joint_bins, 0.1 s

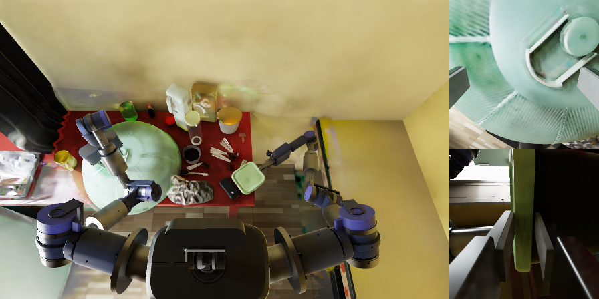R joints 130 -77 -58 -33 51 129 -33, 424 -233 113, -52 83 -20, 12 -16 -98, 16. L joints 40 101 -111 -107 41 144 -14, 423 486 222, 4 3 -100, 66 -75 1, 90. Camera -92 -32 1332, 46 -1 -89, 0 -100 1

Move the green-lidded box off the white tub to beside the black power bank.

129 129 128 132 128 128 126 0 128 128 128 128 128 128 128 254
